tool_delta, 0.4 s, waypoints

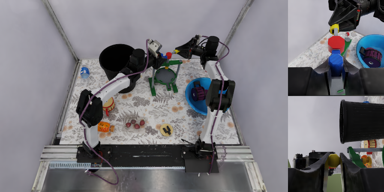R 193 643 701, -91 3 41, 3 100 -1, 21. L 106 634 625, 80 4 60, 60 -3 -80, 16. Camera 961, -1 86 51, 100 1 0

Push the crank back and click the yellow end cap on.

R497495498500499499479 L502500504502502501484
